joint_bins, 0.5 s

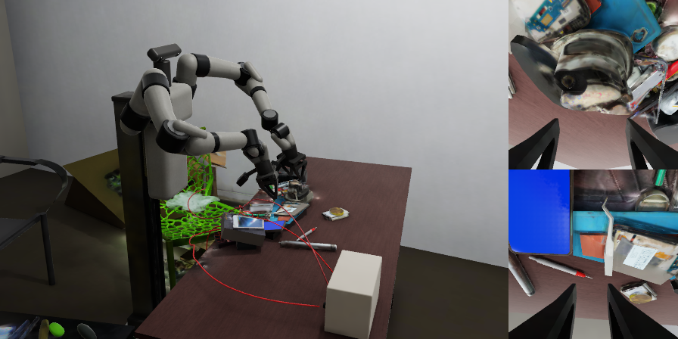R joints -55 39 -68 -113 -63 -32 -65, 413 -2 122, 35 7 -94, -23 97 -1, 26. L joints -69 52 -84 -110 -30 28 -71, 431 204 126, 16 28 -95, -86 51 0, 55. Camera 930 -1583 823, -33 88 -34, 94 35 0

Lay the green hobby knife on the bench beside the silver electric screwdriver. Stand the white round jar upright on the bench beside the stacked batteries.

134 125 110 103 123 153 109 73 123 162 100 90 127 151 143 156
